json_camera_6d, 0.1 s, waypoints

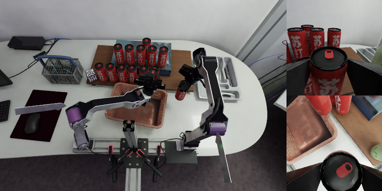R 222 -50 829, -18 33 93, 66 -65 36, 55. L 53 -117 843, 25 -70 67, 97 22 -13, 55. Camera 940, 0 -47 -88
{"right": {"position": [0.222, -0.050, 0.829], "rotation": [-0.726, -0.681, 0.098, 0.663, -0.655, 0.364], "gripper": 0.055}, "left": {"position": [0.053, -0.117, 0.843], "rotation": [0.053, -0.677, -0.734, 0.968, 0.216, -0.130], "gripper": 0.055}}

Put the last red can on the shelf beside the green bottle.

{"right": {"position": [0.291, -0.075, 0.848], "rotation": [-0.706, -0.702, 0.095, 0.684, -0.640, 0.350], "gripper": 0.014}, "left": {"position": [0.128, -0.135, 0.873], "rotation": [0.039, -0.687, -0.726, 0.992, 0.116, -0.057], "gripper": 0.014}}
